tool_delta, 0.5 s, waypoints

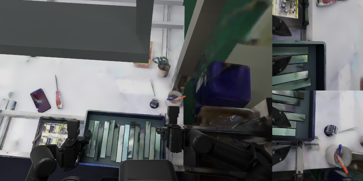R 149 1111 269, -6 92 39, 100 8 -3, 42. L -258 1134 257, 5 82 57, 100 0 -9, 46. Camera 1281, 0 92 39, 100 0 0

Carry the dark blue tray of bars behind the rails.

R442505500500499501502 L500500500500500500499
